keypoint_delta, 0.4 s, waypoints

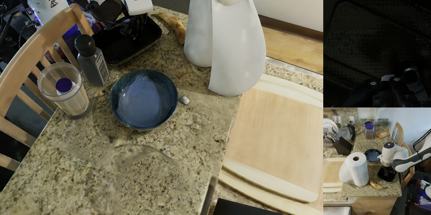R -82 621 571, -2 100 0, 46 1 89, 27. Camera 641, 0 90 44, 100 0 0

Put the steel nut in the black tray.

R497494505503501495507500506
